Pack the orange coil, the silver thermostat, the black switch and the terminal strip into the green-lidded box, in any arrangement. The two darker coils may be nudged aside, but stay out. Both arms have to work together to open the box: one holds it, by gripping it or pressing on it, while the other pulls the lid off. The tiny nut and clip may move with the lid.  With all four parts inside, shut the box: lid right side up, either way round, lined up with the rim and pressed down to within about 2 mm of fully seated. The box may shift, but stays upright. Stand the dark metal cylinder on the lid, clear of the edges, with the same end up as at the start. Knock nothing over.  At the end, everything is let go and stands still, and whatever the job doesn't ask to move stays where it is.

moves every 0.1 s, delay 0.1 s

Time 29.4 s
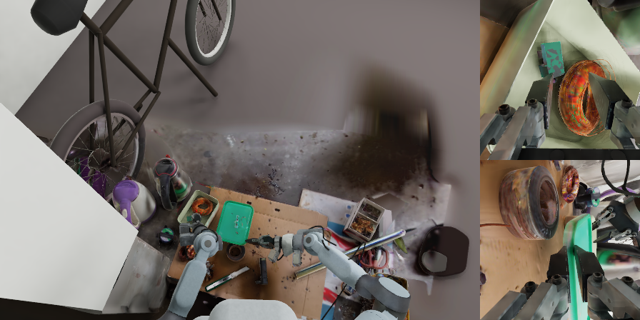C561 R499839339406531513470405509008e611763268 L438843369470574560498436577034e428791239

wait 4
L504484495500505504500
L509467489499510508500
L521463488500517513500
L531468488500522517500
L537478485498524518492
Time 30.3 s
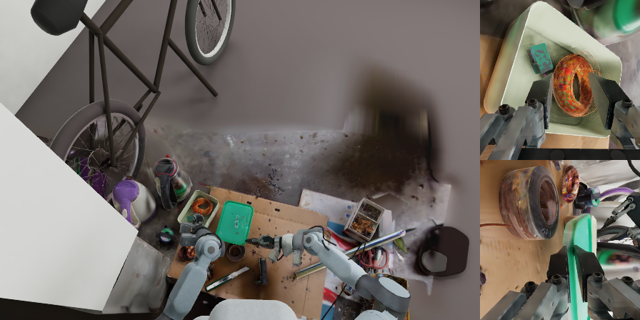C561 R499839339406531513470405509008e611763268 L442832365469571564521439577034e422790238

L538480486498525519492
L539486488499525519494
L542492488499525519500e497499500
L543501487498525519500e503501498
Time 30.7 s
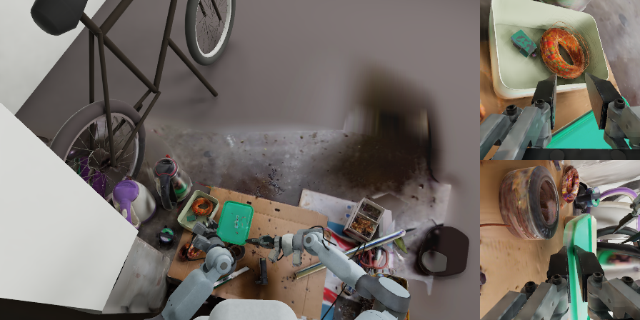C561 R499839339406531513470405509008e611763268 L457825360474565572561454564027e416788239

L545506487498524518500
L544508487498524519500
L543507488498525519500
L542507489498524519500e505502505
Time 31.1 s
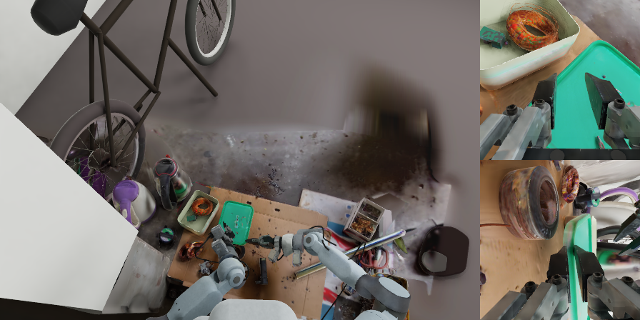C561 R499839339406531513470405509008e611763268 L474827355483561577589477539027e416788241

L541506489499524519500e509503503
L532507490498517513500
L521506493499511509500
L511501499500506504500
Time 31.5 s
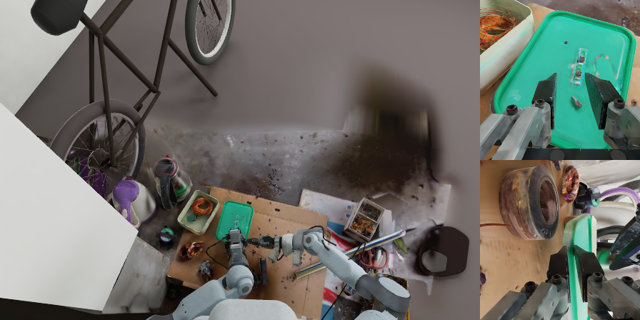C561 R499839339406531513470405509008e611763268 L487829352491561579599499512027e417788243

L505501499
hold
Le503501497
Le503501497
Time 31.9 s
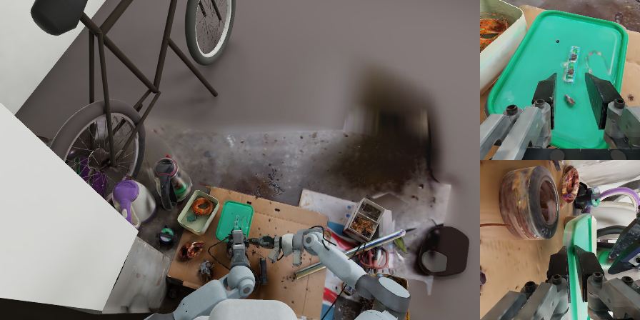C561 R499839339406531513470405509008e611763268 L489830351492561579600501508027e417788244

hold
hold
hold
L501508507501503500500
L501517513501506500500
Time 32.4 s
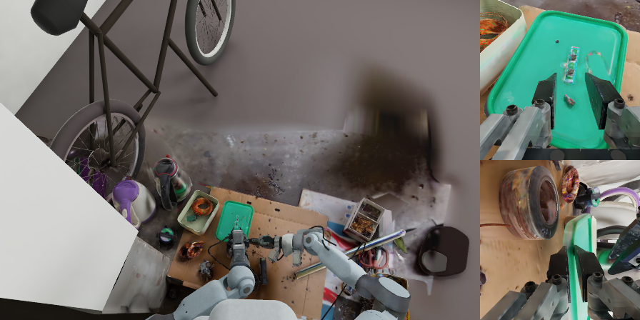C561 R499839339406531513470405509008e611763268 L490830352494561579600501507027e417788244

L495520515501506502500
L496518513501505501500
L498513510
L497510508
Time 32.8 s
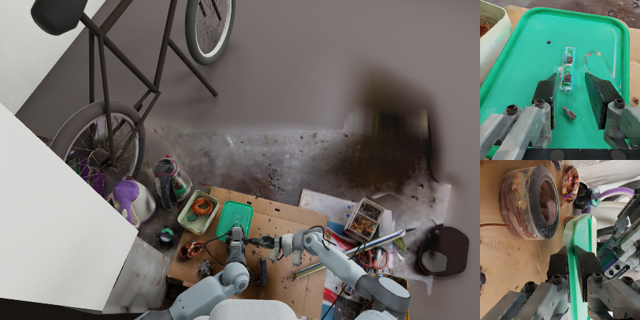C561 R499839339406531513470405509008e611763268 L490836357500559581600500500027e414786247

L499506506
L500504504
L501502502500500500473
L500501501500500500473
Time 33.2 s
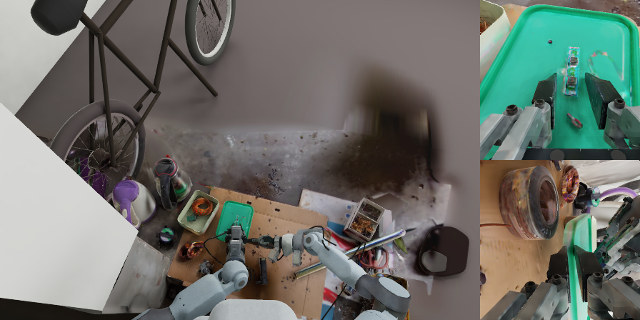C561 R499839339406531513470405509008e611763268 L489838359500559581600501499022e414786248

L500501501500500500484
L500501500500500500490
L500501500500500500490
L500501500500500500490
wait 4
L491486500499496500490
L483471501498491500490
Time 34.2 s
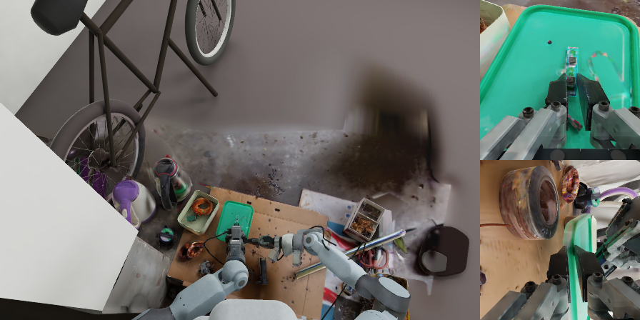C561 R499839339406531513470405509008e611763268 L489838359499560580600501500011e414786248

L464475510496485497490
L448489516493481495490
L433498520492479497490
L435497520493479497490e512505497
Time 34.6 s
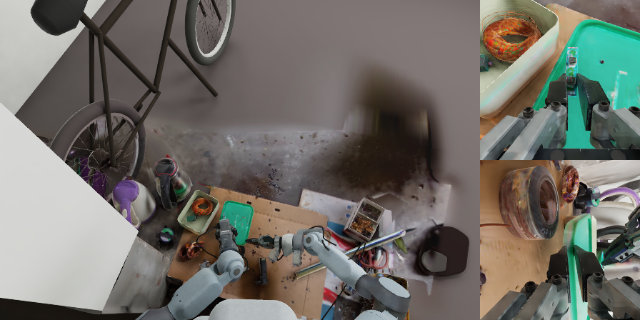C561 R499839339406531513470405509008e611762268 L472833362484567573598499522011e416787247

L436499520493480497490e515505501
L437502518493480496490
L446508518494483498490
L458512517496487499490
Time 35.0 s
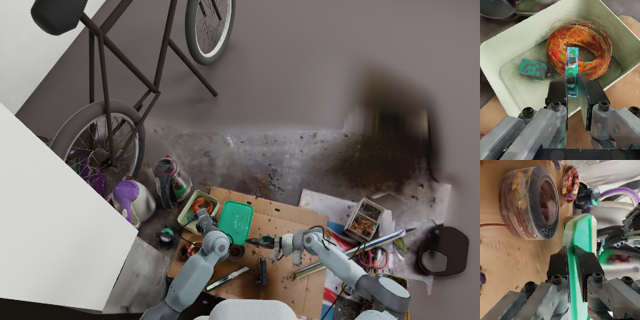C561 R499839339406531513470405509008e611762268 L448834368470575559588498548011e420789248

L475524512497493499490
L484531510499497499490
L491531507
L492527506
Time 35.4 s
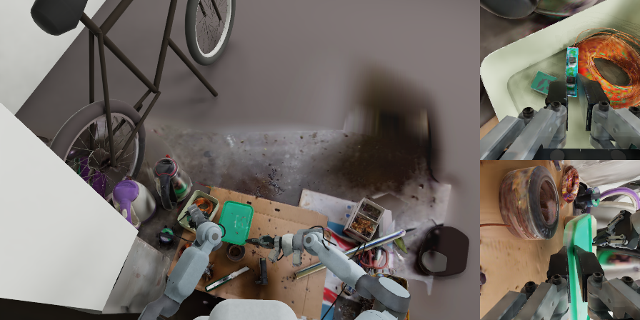C561 R499839339406531513470405509008e611762268 L439844373467577554583498555011e422788252

L496517505
L497510502
L499503501500500501514
L500500501500500501511
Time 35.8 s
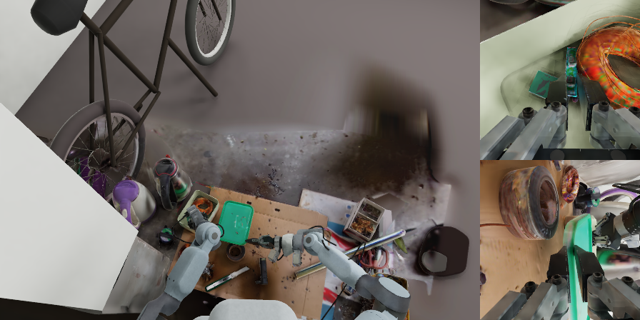C561 R499839339406531513470405509008e611762268 L437850374466577553583499556011e422788253

L501498501501500500508
L501498501
hold
hold
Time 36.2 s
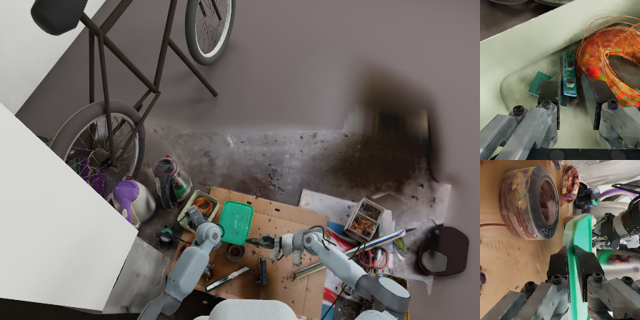C561 R499839339406531513470405509008e611762268 L437850375466577554583498556020e421788253

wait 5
L503481495499502500500
L506461489499503500500
L511451483501504500540
L513454476502505500540
L516478458500509499540
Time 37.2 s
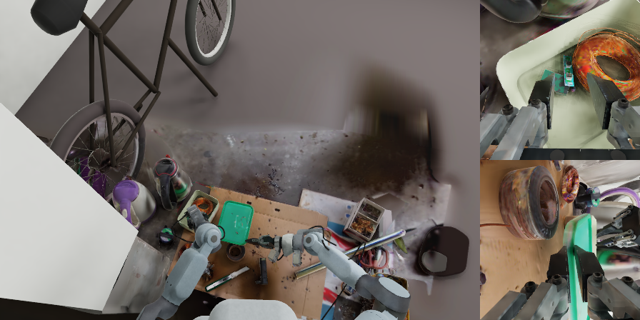C561 R499839339406531513470405509008e611762268 L440836369467577554586500552041e419788249

L516497444499512499535
L516510434498513500524
L517510434498514499513
L517511434498514499500
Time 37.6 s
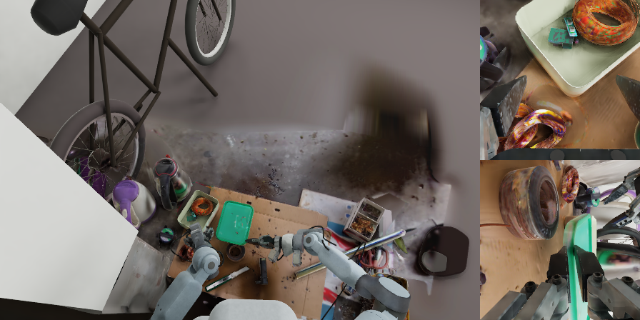C561 R499839339406531513470405509008e611762268 L446835347477578558593500537084e409784232

L516510434498513500500
L518512432497513499500
L517511433498513499500
L512509447498510500500
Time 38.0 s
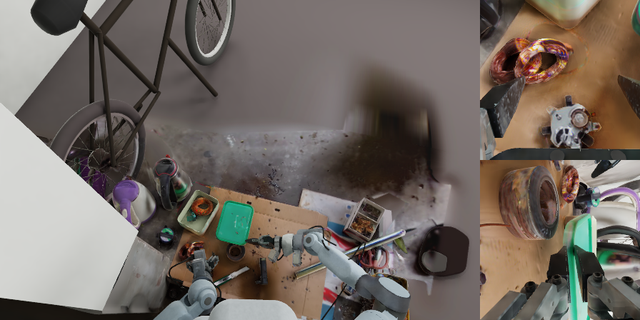C561 R499839339406531513470405509008e611762268 L453838322488579561598500519086e396773216

L510508461497508500500
L505503483499504500500
L501501494
hold
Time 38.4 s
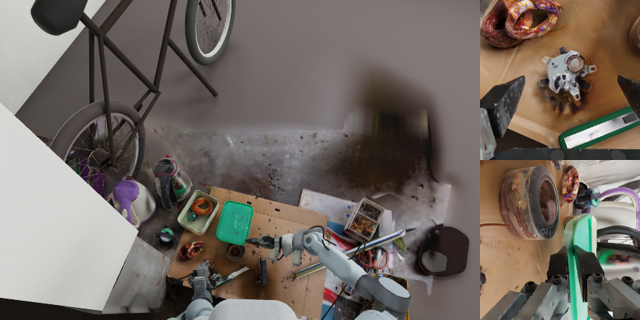C561 R499839339406531513470405509008e611762268 L456841310493580560599500510086e390765211

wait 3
L499511505
L497521511500501500500
L495525513
L495523512500501500500
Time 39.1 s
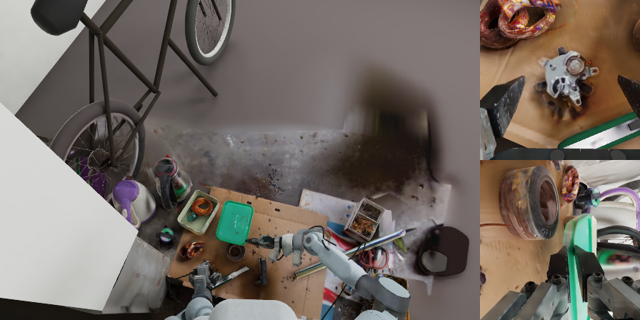C561 R499839339406531513470405509008e611762268 L456846312495580560600500509086e390766212

L497519510
L497515507
L499509505
L500506503
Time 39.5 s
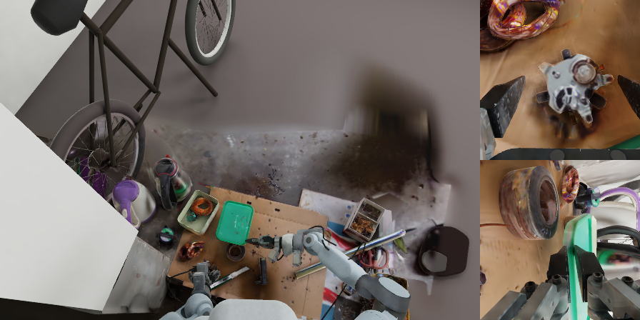C561 R499839339406531513470405509008e611762268 L455852315495580560600500509086e390768214

L500503502500500500460
L500502500500500500460
L501501500500500500460
L501501500500500500460
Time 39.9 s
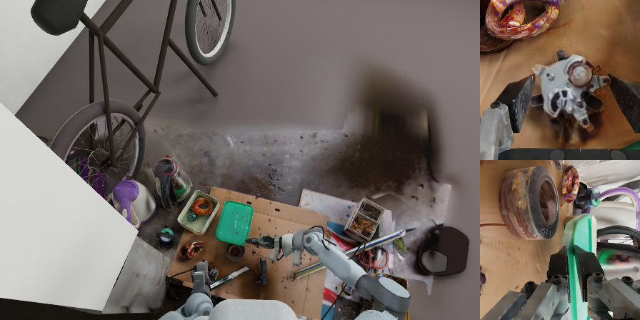C561 R499839339406531513470405509008e611762268 L454853316495580560600500509068e391768214

L501501500500500500460
L501501500500500500460
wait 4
L500484508500497500490
L499468516501495500490
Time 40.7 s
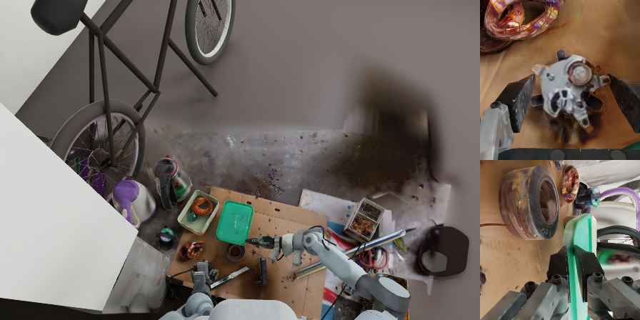C561 R499839339406531513470405509008e611762268 L454853316494580559600500509068e392769215

L500457540504491499490
L499458555505488499490
L498460564506487499490
L497464564505487499490
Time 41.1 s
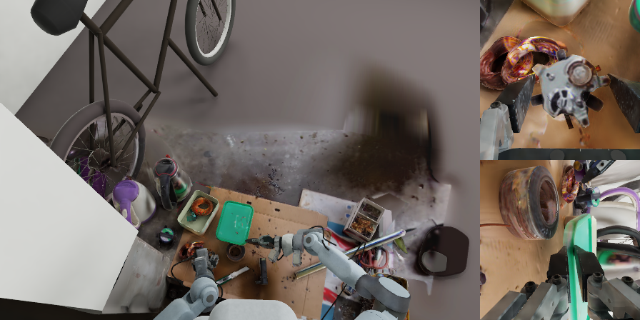C561 R499839339406531513470405509008e611762268 L454840330487579560598500522068e400777221

L494474564503488500490
L493481566502488500490
L490491567500488500490
L489497567499489500490
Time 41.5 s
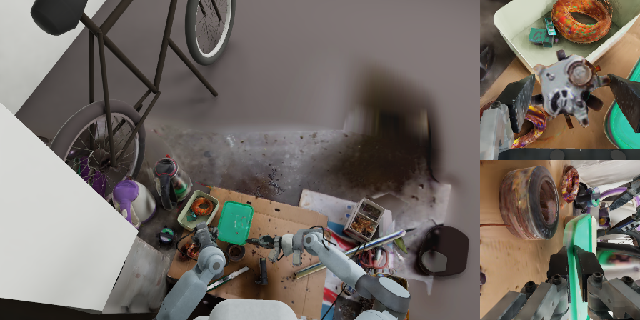C561 R499839339406531513470405509008e611762268 L453831355477577559593498538068e415787238

L486504567498489500490
L486507567497489500490
L488506552498491500490e511488555
L491504537499493500490e501486543
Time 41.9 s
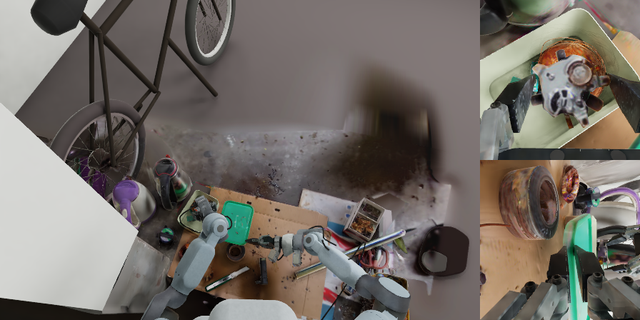C561 R499839339406531513470405509008e611762268 L449833380470580553586499551068e427788260

L492502518499497502490
L496499506
hold
hold
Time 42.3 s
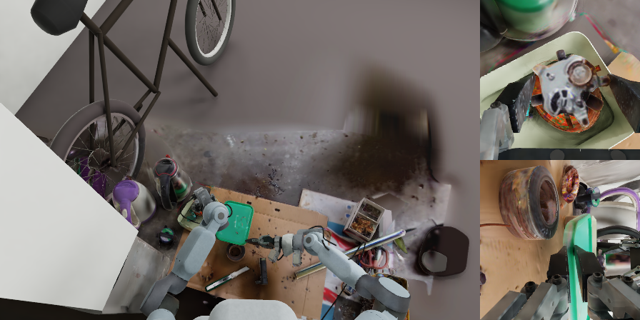C561 R499839339406531513470405509008e611762268 L446835387467580550584500554068e427785270

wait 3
L500512501
L500525501500499500490
L499531499
L499529498499499500490
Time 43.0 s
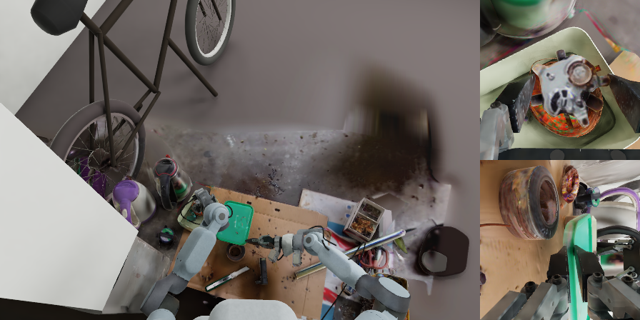C561 R499839339406531513470405509008e611762268 L447840388467580551584499555068e427785270

L498518498e495498503
L499510498e493497504
L498503500500500501514
L498502500500500501509
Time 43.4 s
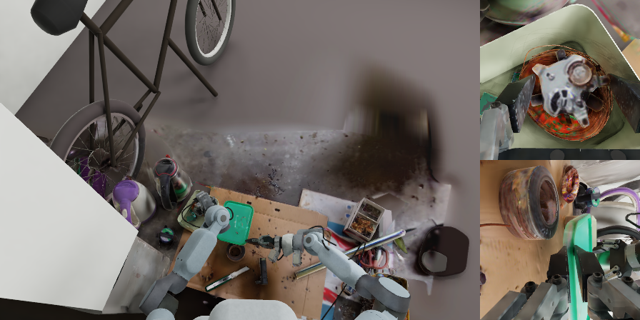C561 R499839339406531513470405509008e611762268 L447846387467580550583499555068e426785270

L498502500500500501508
L498501500
hold
hold
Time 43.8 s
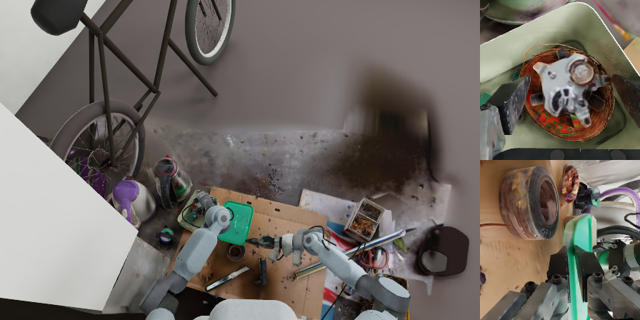C561 R499839339406531513470405509008e611762268 L447846387467580550583500555077e426785270

hold
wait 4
R498491501 L501481497503499497500
R496482501501500499493 L503461494506498494500
R494475502 L501454490508498494483
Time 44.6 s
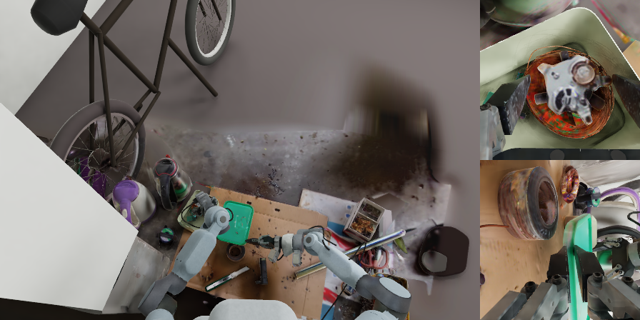C561 R499838339406532513469405509008e612761268 L447842386468579552583497556077e425785269

R493472503502500500493e512482506 L499459486507499495483
R489475503501501499493e510483508 L495466481505499495462
R486480502501501498493 L494466481505499495471
R476482502501502500493 L492467481505498495460e494504474
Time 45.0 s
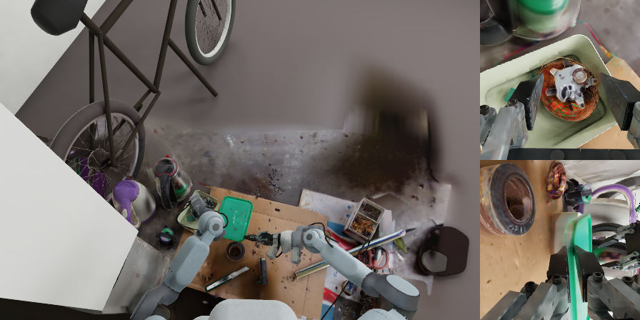C561 R496829341407534515467406508008e615757270 L445827380472576558581487557046e420786261

R471485505501504500493 L493468480505498495471e497505473
R461488508501505501493 L495476484504499497471
R455491508501505501493e482513511 L497483490503500498484
R450494509500506501493e476518512 L498492495501500499495
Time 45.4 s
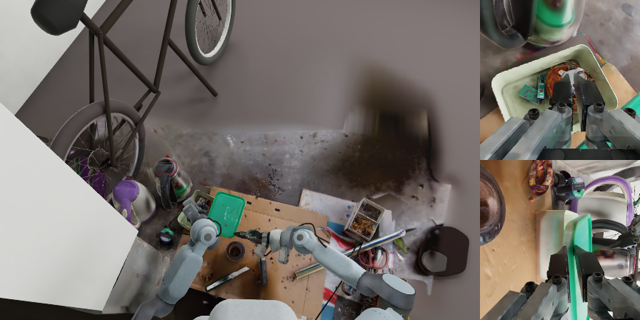C561 R484825344409535522467406509008e612759271 L443816374474574562579480557003e418787253

R449497510500507501493 L498497498
R448498510500507501493 Le507503496
R450499510500507501493 Le507503496
R460504510500505501493
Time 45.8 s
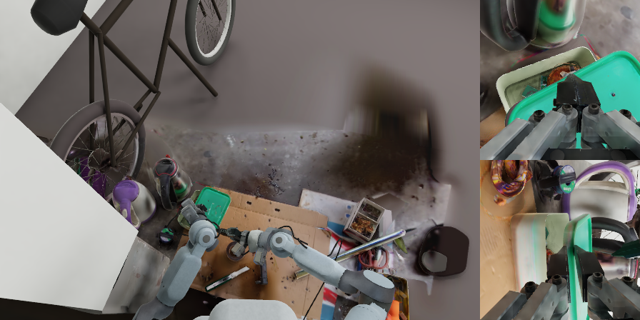C561 R464824348412534531468406512008e601767275 L442815373474574562579479557000e418787252

R468511507499504501493
R482521506e476515499
R488526501
R496522503
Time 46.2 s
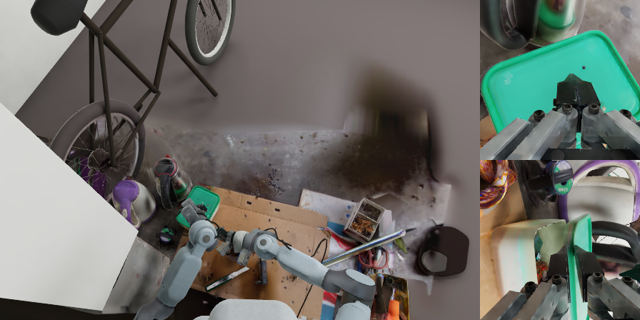C561 R452829350413534535469406514008e590773277 L443815373474574562579479557000e418788251

R498516503
R499507501
R499503499
hold
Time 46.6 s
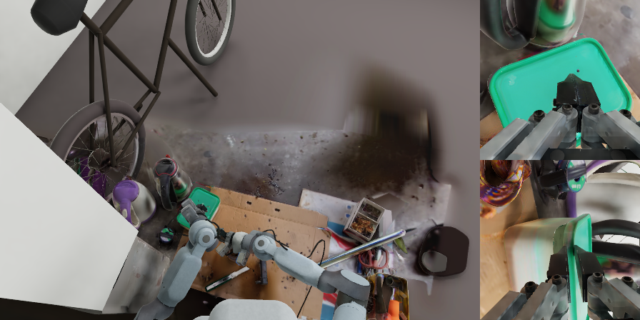C561 R452834351413534536469406515008e587775277 L443815373475574562579479557000e419788251

hold
R498504500500500502493
R496509501500500504493
R498513501
R500513501499500501493
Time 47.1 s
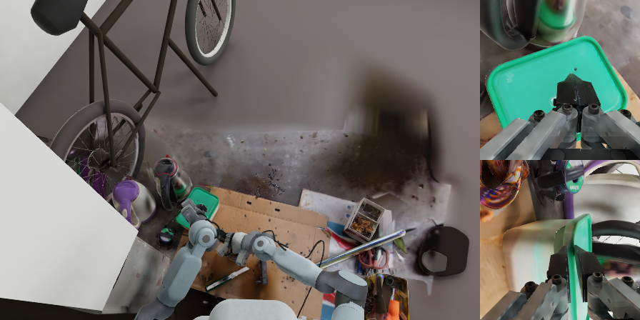C561 R451836351412531536473405515008e585776277 L443815373475574562579479557000e419788251

R500507501
R500506500
R501504499500500500514
R501503499500500500508
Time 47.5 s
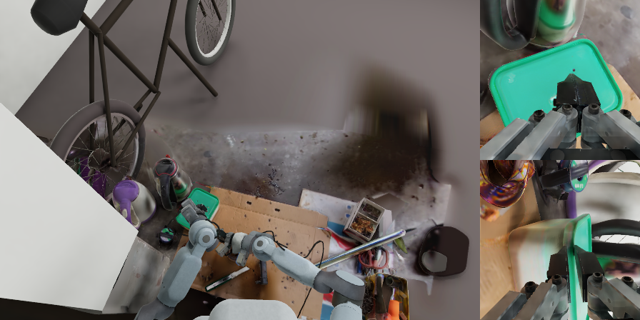C561 R450838352411530535474405515009e584777277 L443815373475574562579479557000e419788251

R501503499500500499505
hold
hold
hold
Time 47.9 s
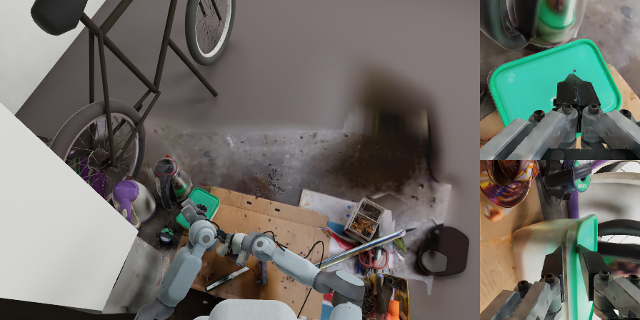C561 R451839351412530535473405515016e584777276 L443815373475574562579479557000e419788251

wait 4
R507499497497502501504 L499510502
R515498494495503502500 L498520505
R521498490489507504513 L496527504
R523498488485511505511 L496528504
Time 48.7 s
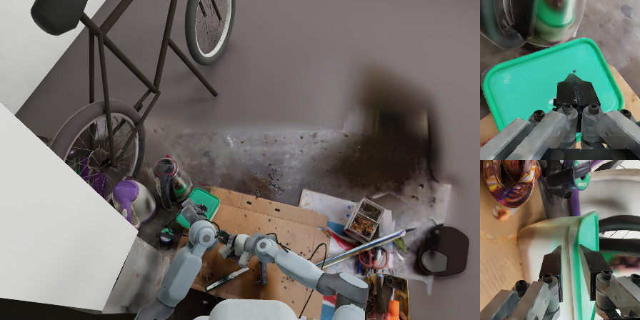C561 R455839350412531537475406522020e587777273 L442819374475573563579478557000e419788250

R525498483479515508526 L496528504
R528498480473518510521 L496528504e504502496
R530499478471519510532 L495526504e505502496
R530497478472520511522 L496525503
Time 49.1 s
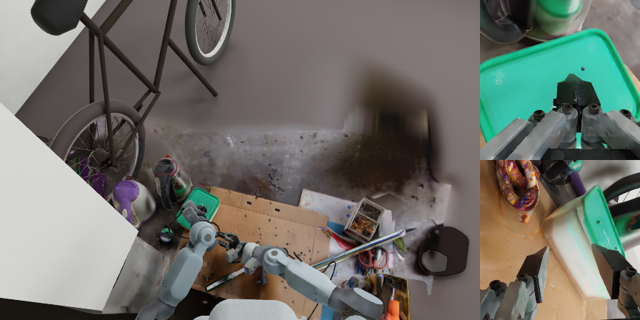C561 R467840344419537545493418556048e596778261 L441829377475573563579478557000e419788250

R530497478471520511532e514502454 L496520502
R531498478471520510522e511500455 L498518501
R531497481471521510531 L500515501
R531498480471521511521 L500512500
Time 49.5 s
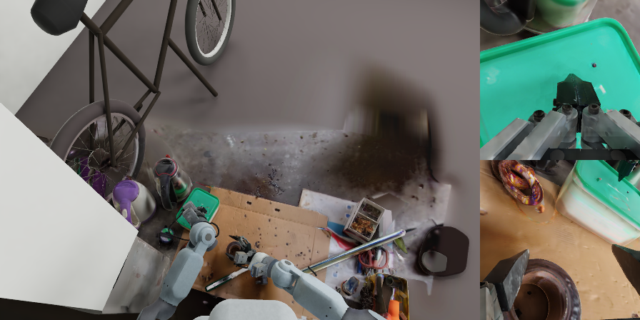C561 R480841335428548550524450583084e602777244 L440836378475574563579479557000e420788249

R530498479472520511513 L500509500
R531501478472520510500 L501508499
R523500484479515507500 L501507499
R516499491486510505500 L501508498
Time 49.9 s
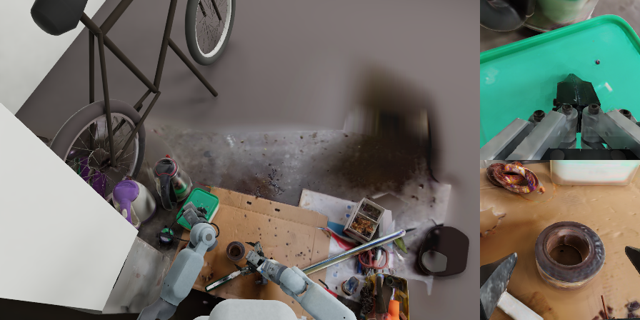C561 R492842327434559547552491585101e606776231 L440838379474573563579478557000e420788249

R508498498494506503500 L501507498
R504499500 L501507497e495498502
L501507497e495498501
L501507497
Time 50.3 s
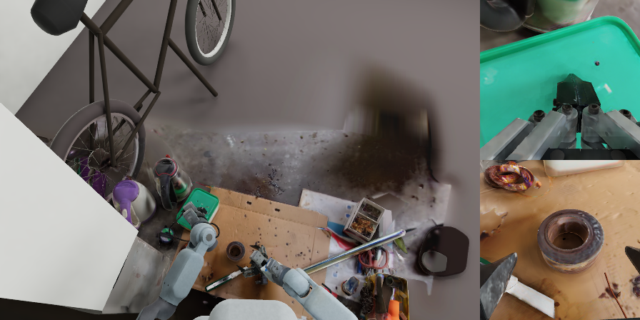C561 R495841325436561546558500582101e606775228 L440838379474573563579478557000e419788249

R501499502 L500505498
R501499502 L500503498
L500503498
L500503499
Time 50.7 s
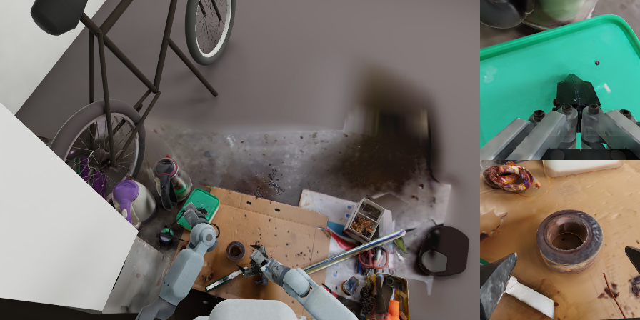C561 R496841325436561546558500581101e606775228 L440839378474573563579478557000e419788249

L500503499
L500503499
L500503498
L500503498
L500503499
L500503498
L500503498
R493510506 L502490494
R486519511 L503477490
R483524512 L506469477504502503500
R484525512 L508468465507504505500
R486521510 L514476449506506506500
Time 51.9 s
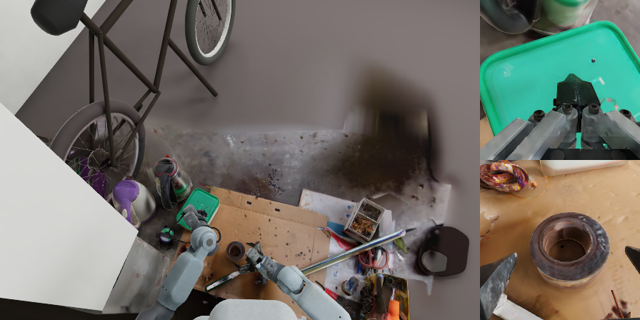C561 R490847329436561547559500581101e600779231 L441831372473571564581481556000e417787244

R489517508 L515474446507506507500e489494447
R493511504 L515475444507507507500e491491445
R496508502 L516478443507506505500
R498505500499500499460 L512482456505505504500
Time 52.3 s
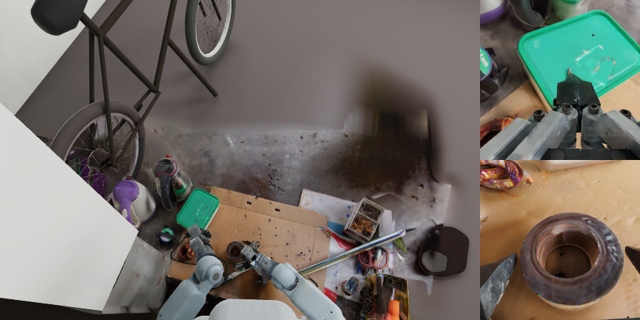C561 R486853332436561547559500581101e595783234 L446822351471562573587485547000e412785226

R499502500499500499460 L510488469503504503500
R499500500500500500460 L504491487e502496483
R499500500501500500460 L503497495e506500490
R499500500501500500460 L499497500
